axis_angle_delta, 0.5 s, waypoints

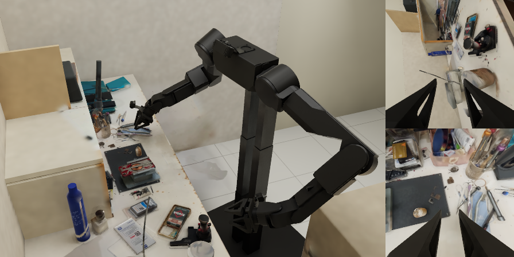R 372 -490 113, 62 -24 -75, -37 -93 0, 34. L 392 333 215, 60 -72 -34, -21 26 -94, 54. Base. Camera 1023 1108 1261, -43 -70 -56, -85 52 0

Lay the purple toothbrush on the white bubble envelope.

right position: -2.4 -5.8 -4.4; rotation: 0.17 0.50 -0.85 7.1; gripper: 3.1
left rotation: -0.01 -0.44 -0.90 0.1
base: 0.0 0.0 0.0
